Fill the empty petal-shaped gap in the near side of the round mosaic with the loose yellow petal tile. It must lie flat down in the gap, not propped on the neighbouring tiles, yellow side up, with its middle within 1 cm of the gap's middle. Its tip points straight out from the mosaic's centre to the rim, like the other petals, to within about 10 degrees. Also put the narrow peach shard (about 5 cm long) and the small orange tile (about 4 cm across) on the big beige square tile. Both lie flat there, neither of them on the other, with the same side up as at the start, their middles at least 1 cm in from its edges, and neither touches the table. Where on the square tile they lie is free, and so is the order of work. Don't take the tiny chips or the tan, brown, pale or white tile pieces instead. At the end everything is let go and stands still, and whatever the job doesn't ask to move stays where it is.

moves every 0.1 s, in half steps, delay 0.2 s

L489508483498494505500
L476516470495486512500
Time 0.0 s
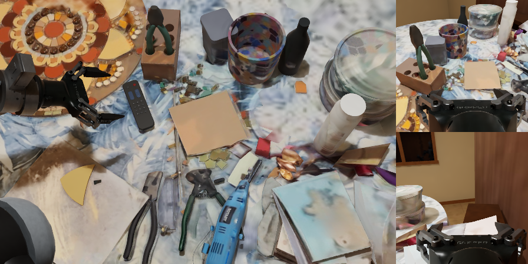C567 R618710285559526577579503439102e512703162 L460710365575560529534503406102e380678256

L469522453493480516500
L466522448492478518500
L479512462493486513500e484462454
L480512463494486515500e480456461
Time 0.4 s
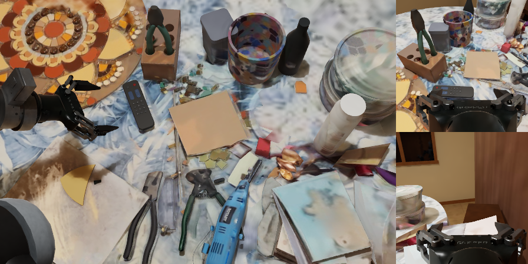C567 R618710285559526577579503439102e512703162 L453716357563569535547502412102e379674247

L468526451490478519500
L471526443487476518493
L464532440483478523493e395280545
L465534442480478522492e430316567
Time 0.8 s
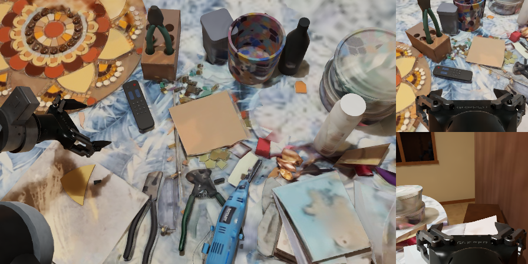C567 R618710285559526577579503439102e512703162 L447719350550577540561502421100e371655242

L471532443481478520495
L476530452482478517494
L477528455482476517500e484424582
L479526462479476516494e489444586
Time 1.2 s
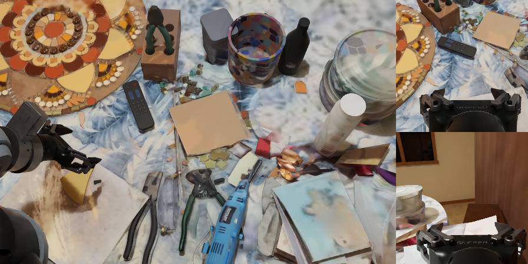C567 R618710285559526577579503439102e512703162 L440726340531588536575501434091e358626253

L481526462478478514500
L480524472482478512495
L485522474481476511500e500500566
L488522479479474512500e503498579
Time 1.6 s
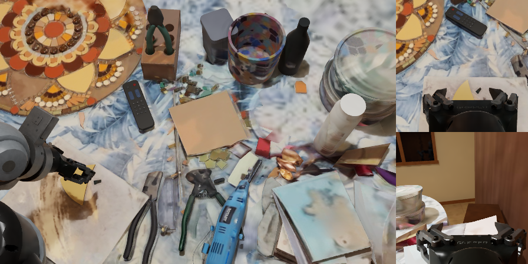C567 R618710285559526577579503439102e512703162 L435732332515595526586501449085e357619269

L484524484479476512500
L488522491482476508500
L490520494482476505500
L493514499489486504500e507498542
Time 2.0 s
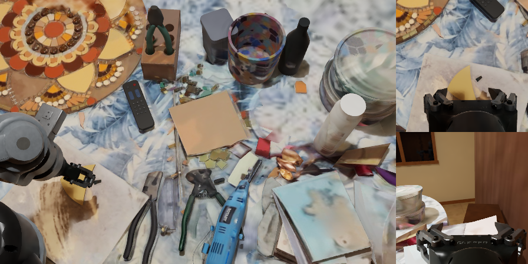C567 R618710285559526577579503439102e512703162 L433736327504599512594500467084e357620281

L493514504493492504500e507496533
L495514498495492503500
L496512500496492500500
L498510501494494501500
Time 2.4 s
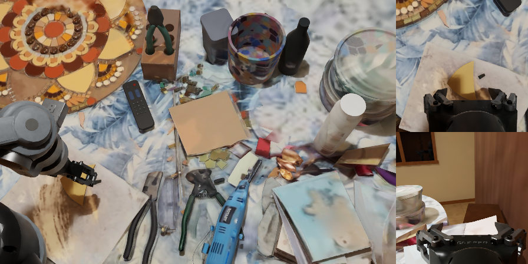C567 R618710285559526577579503439102e512703162 L432739326501600505597500475084e359621289

L498510501494494501500
L498510501497494502500
L497510499497494502500
L498506501
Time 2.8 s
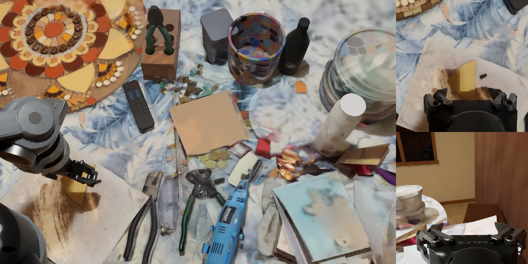C567 R618710285559526577579503439102e512703162 L431741326500600501598500480084e359621291

L497502504
hold
hold
hold
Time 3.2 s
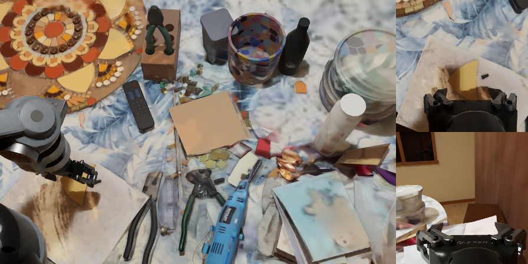C567 R618710285559526577579503439102e512703162 L431742326500600500598500481084e359622292

L498502505
L495502507
L495502507
L495502507500502500500
L495502507
L493502508
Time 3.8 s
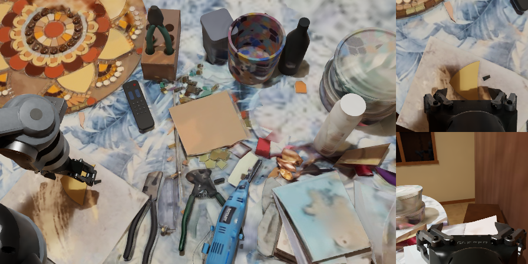C567 R618710285559526577579503439102e512703162 L430742327500600500598500480084e359622292

L493502508
L495500507
L496500505
hold
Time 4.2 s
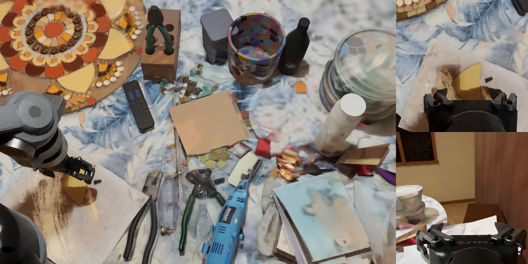C567 R618710285559526577579503439102e512703162 L429743328500600500598500480084e359622292

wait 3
L500504500500502500500
L500508500
L499510498
L500508500
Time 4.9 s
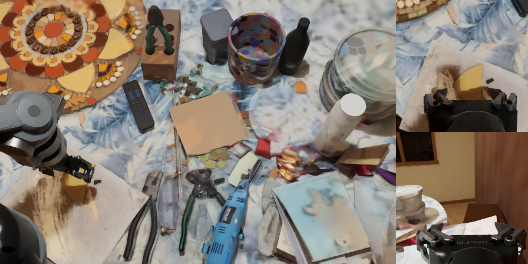C567 R618710285559526577579503439102e512703162 L429743328500600500598500479084e359622292

L501508502
L503510501
L503512501
L501508502502502499500
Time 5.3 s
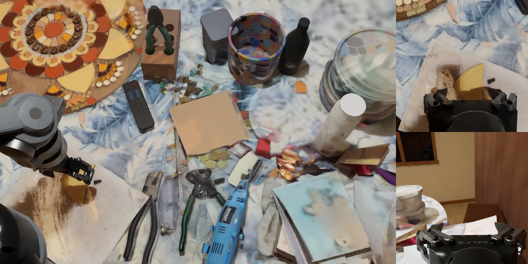C567 R618710285559526577579503439102e512703162 L429745328500600500598500479084e360622293

L501508502
L501510497
L502510499
L501508502
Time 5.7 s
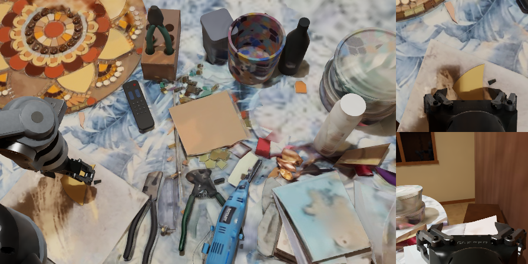C567 R618710285559526577579503439102e512703162 L429747328500600501598500478084e360622294

L501506502
L503506501
L503506501
L503506501
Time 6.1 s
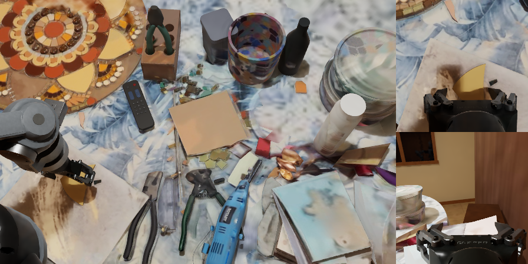C567 R618710285559526577579503439102e512703162 L429748328500600501598500478084e360623295

L501506502
L503506501
L501506502
L503504501
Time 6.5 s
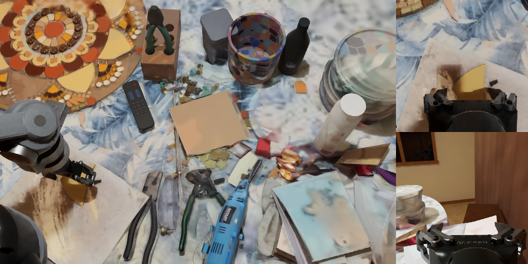C567 R618710285559526577579503439102e512703162 L429750328500600501598500478084e360623296

L500500500
hold
L500498500
L500496500
hold
L500498496500500500476
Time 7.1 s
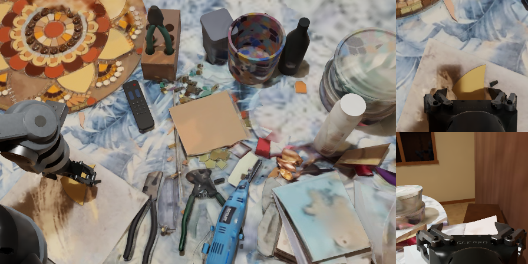C567 R618710285559526577579503439102e512703162 L429749329500600501598500479084e360623296

L500496496498500501476
L501498497498500501484
L497500499500500500491
L498500501500500500491
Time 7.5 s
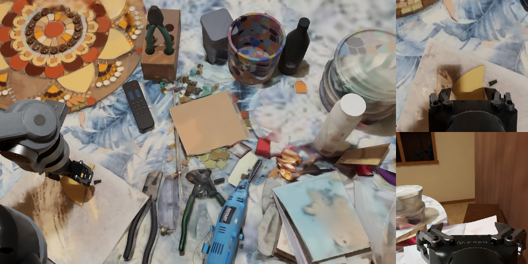C567 R618710285559526577579503439102e512703162 L429749328500600500598500479070e360623295

L499500498500500500491
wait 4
L496484509500496500490
L489466517500494500490
L484468529502480499490
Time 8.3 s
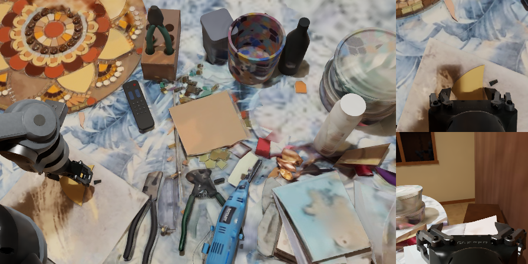C567 R618710285559526577579503439102e512703162 L428748329500600500598500480070e360623294

L482476533500466500490
L474482544501462502490
L473484554503464501490
L468486557503462501490
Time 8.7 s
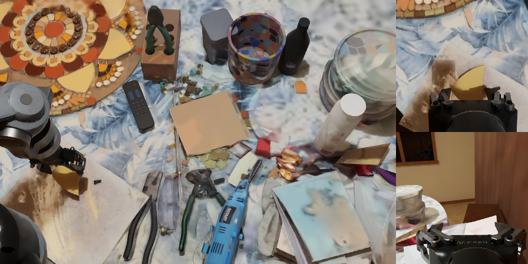C567 R618710285559526577579503439102e512703162 L425742334500600499600500500070e359622290

L465486561503462501490
L463490564503462501490
L460492568501462502490e502528499
L460492568500462500490e502532503
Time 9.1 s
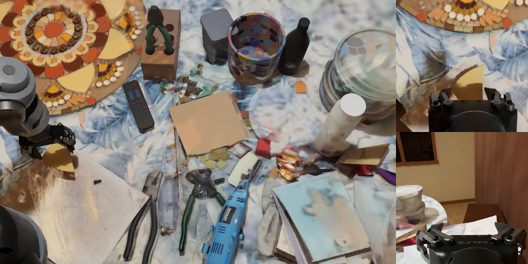C567 R618710285559526577579503439102e512703162 L418740345500600500596500527070e359625289

L462494572502462499490
L472498545503478501490
L475498546503478501490
L469498556500468500490
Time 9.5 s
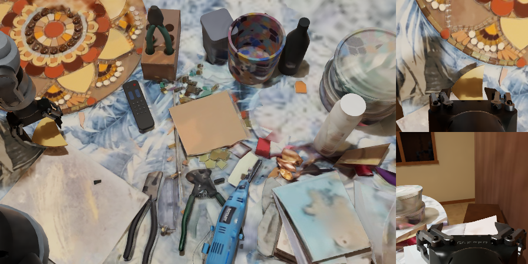C567 R618710285559526577579503439102e512703162 L411739356500600500587500549070e359628291

L473498547500476500490
L472498545500476500490e507528508
L468500557500468500490e510536513
L478500542502478499490
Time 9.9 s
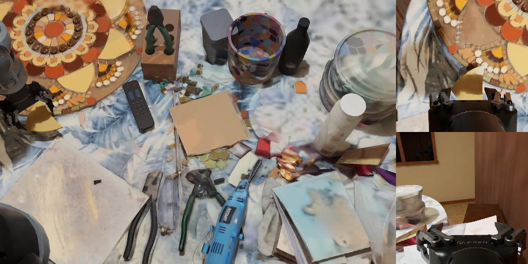C567 R618710285559526577579503439102e512703162 L406738365500600499577501564070e360631293

L476502539500476500490
L471504551500466500490
L465506561501462502490e516540521
L466508551500464500490e517550514
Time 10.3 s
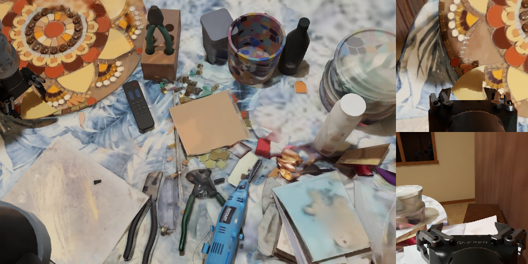C567 R618710285559526577579503439102e512703162 L401739375500600500562500579070e362636296

L484504532501478497490
L482506526500478500490
L484506529500474500490e514536508
L483504528500476500490e516546505
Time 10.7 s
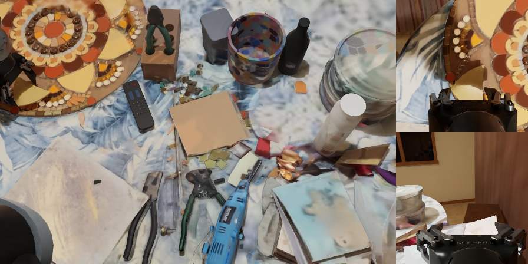C567 R618710285559526577579503439102e512703162 L396740382500600499544501590070e365642299

L490508519501482497490
L493510516502488499490
L493510513500490500490
L496506514500492500490e514532504
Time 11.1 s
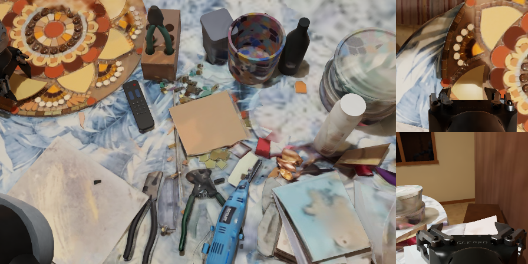C567 R618710285559526577579503439102e512703162 L393742386500600500532500595070e367648301

L496504514e514538501
L500506509499494498490
L498506508499494498490
L496504509500494500490
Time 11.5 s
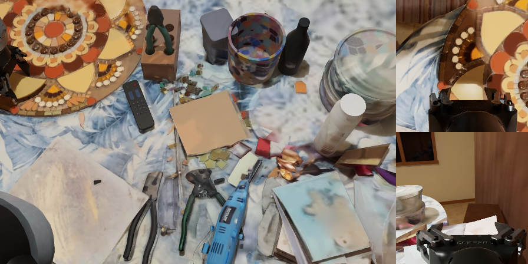C567 R618710285559526577579503439102e512703162 L392743388500600500528501596070e369651301

L498504508
L501500506e508518498
L502498503e507518496
L504500503
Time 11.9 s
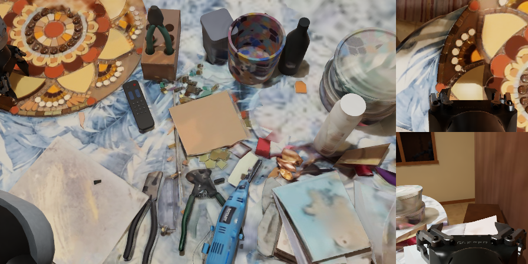C567 R618710285559526577579503439102e512703162 L391744389499600499526501597069e370652302

L502498503
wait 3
L502502503
L504506503
L505510504502502499490
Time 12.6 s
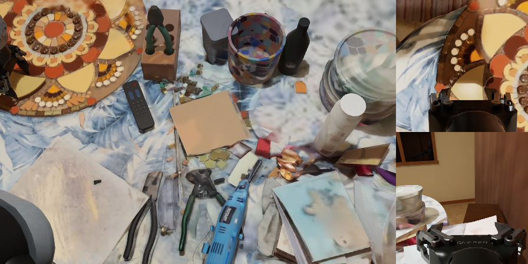C567 R618710285559526577579503439102e512703162 L391744389500600500525501597069e370654302

L502510503
L499512498
L498510497e506516494
L501508497e507518496
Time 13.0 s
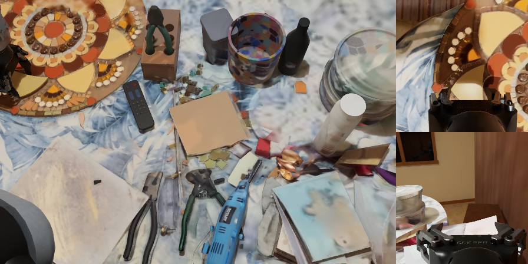C567 R618710285559526577579503439102e512703162 L392746390500600501526499597069e371655302

L503508498
L501508497
L499508498
L499508498
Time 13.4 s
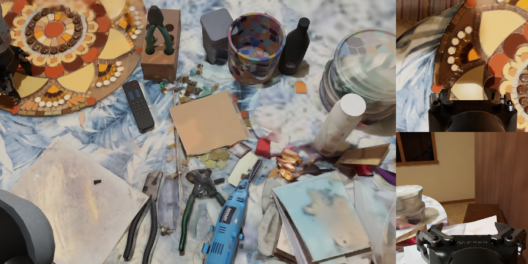C567 R618710285559526577579503439102e512703162 L392747390500600500526500597069e372657302

L499508498
L500500500
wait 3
L500500500500500500514
L500500500500500500510
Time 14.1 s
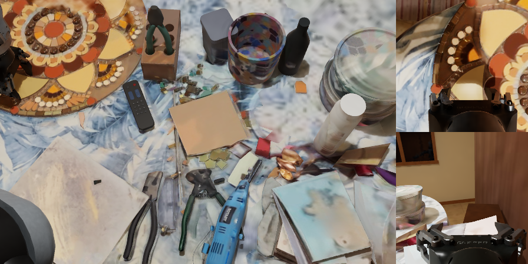C567 R618710285559526577579503439102e512703162 L392747390500600500526500597069e372657302

L500500500500500500507
hold
hold
hold
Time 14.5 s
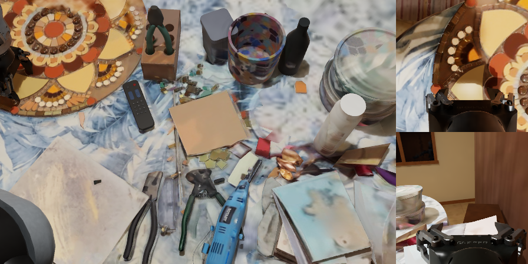C567 R618710285559526577579503439102e512703162 L392747390500600500526500597079e371657302

L507480496500504500500
L511462491501506502500
L523460487502520503500
L530470481503532505500
L539478476504536507500
L545482470504538507500e483468494
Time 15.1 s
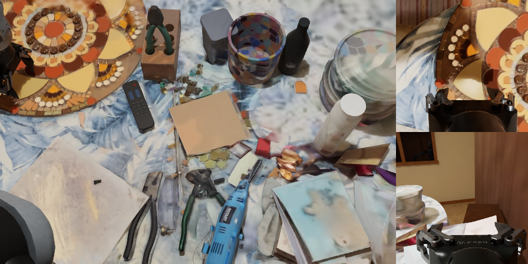C567 R618710285559526577579503439102e512703162 L396740388498600502539499592079e370654300

L552486466503538505488e481462495
L555488467504538507488
L557492466504538507483
L560498464503538505489
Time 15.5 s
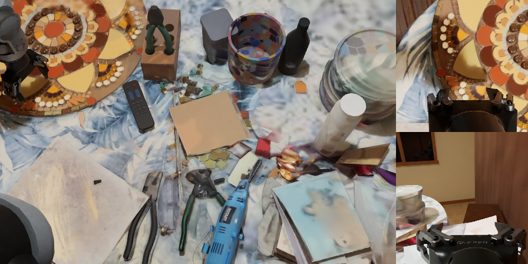C567 R618710285559526577579503439102e512703162 L405737382494600505561500579069e367649299

L560502464505538504484e490460506
L559504462505538504489e489454509
L553508464506538506484
L549510468505534504489
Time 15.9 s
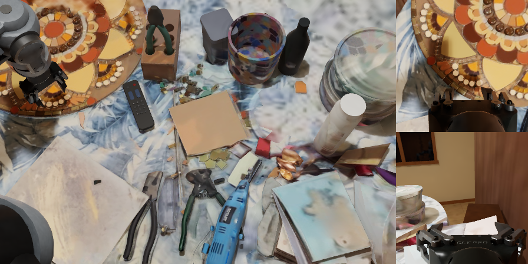C567 R618710285559526577579503439102e512703162 L417737375492599511580500560051e365644299

L532506475503522501493
L526508481503520501492e497472511
L524512482504522503493e497466515
L523508485504522503495
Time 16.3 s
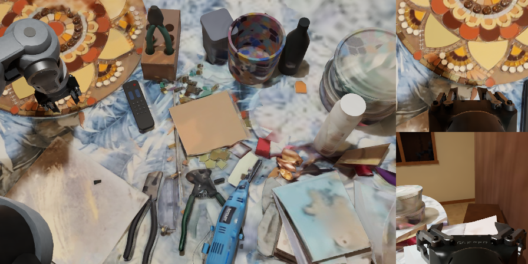C567 R618710285559526577579503439102e512703162 L424739371493599515590500543038e365640300

L514506488501514502500
L510508490500510500500
L510512492500510500500
L507512492501510502500
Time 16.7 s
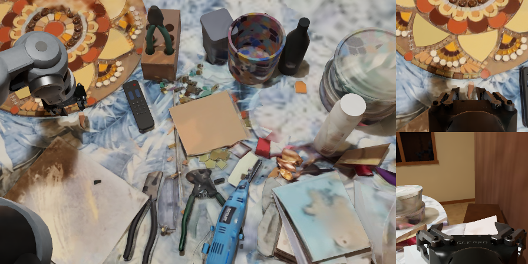C567 R618710285559526577579503439102e512703162 L428740370494598518594500533034e364637302

L506510494501510502500
L508508493500508500500
L506508494502508499500
L508508493503508501500
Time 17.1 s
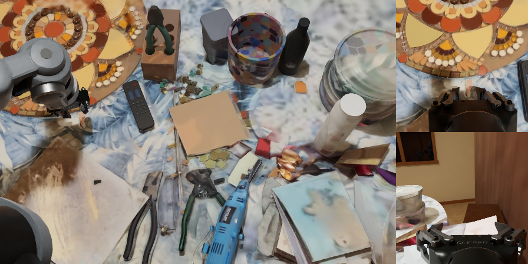C567 R618710285559526577579503439102e512703162 L429742369494598520596500527034e365636303

L505508493e502488508
L504504495e502490508
hold
hold
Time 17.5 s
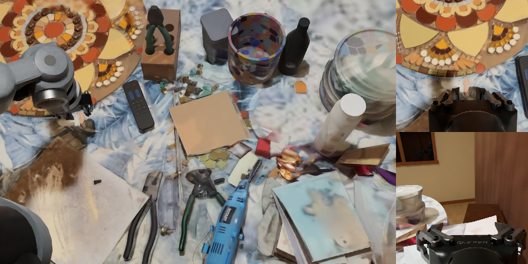C567 R618710285559526577579503439102e512703162 L430743368495598521597500524034e365635304

hold
L500504500
L498508501
L497510502
L497510504
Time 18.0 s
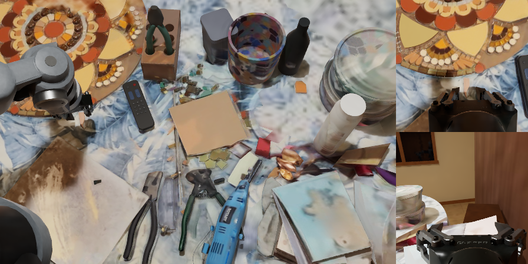C567 R618710285559526577579503439102e512703162 L430744368495598521597500523034e365635304

L497510504497498499500
L498508505
L498508505
L499510503
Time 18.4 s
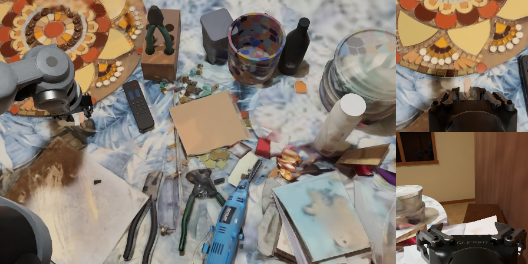C567 R618710285559526577579503439102e512703162 L429746369495598520597500524034e365634305

L499510503
L500508504
L502506503
L499504503
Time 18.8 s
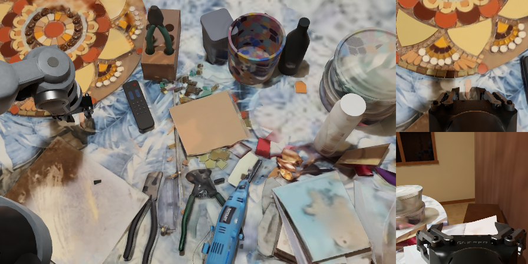C567 R618710285559526577579503439102e512703162 L429748369495598519597500524034e366634306

L499504503
L501506502
L501506502
L500500500
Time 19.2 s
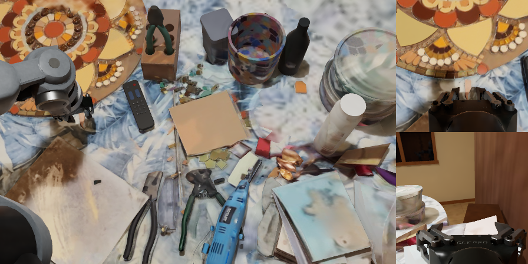C567 R618710285559526577579503439102e512703162 L430748369495598520597500524034e366634307

L500500500
hold
hold
L500500500500500500467
L500500500500500500467
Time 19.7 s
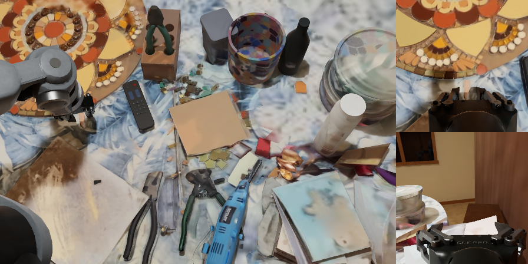C567 R618710285559526577579503439102e512703162 L430748369495598520597500524034e366634307

L500500500500500500479
L500500500500500500489
L500500500500500500489
L500500500500500500489
